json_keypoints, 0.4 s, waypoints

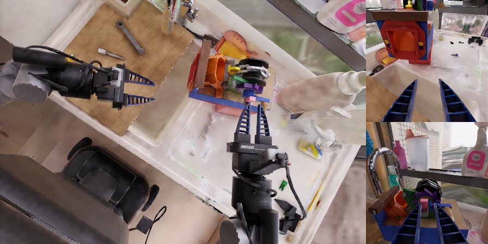R 449 -234 276, 87 49 -4, 49 -87 -2, 24. L 358 10 152, 49 -84 -24, -85 -52 4, 37. Camera 249 -71 743, 15 -8 -98, 56 -81 15
{"right": {"points": [344.2, -292.4, 280.4, 438.1, -214.6, 276.6, 459.4, -252.7, 275.8]}, "left": {"points": [298.2, 109.8, 180.4, 333.1, -5.3, 152.9, 382.1, 24.4, 150.5]}}

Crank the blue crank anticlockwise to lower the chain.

{"right": {"points": [356.6, -308.9, 294.4, 452.4, -234.7, 273.5, 474.8, -283.4, 272.1]}, "left": {"points": [310.1, 125.8, 180.2, 363.0, 21.5, 140.9, 405.3, 60.2, 136.9]}}
